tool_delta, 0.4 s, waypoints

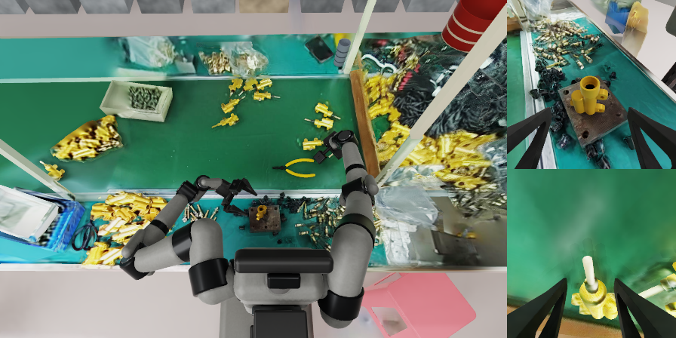R 354 1182 702, 26 95 17, -57 1 82, 51. L -27 1090 423, 83 41 -38, -41 -1 -91, 84. Camera 1196, -1 89 46, 100 1 0

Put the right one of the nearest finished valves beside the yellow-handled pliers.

R501501499500499501497 L501499499501500501501
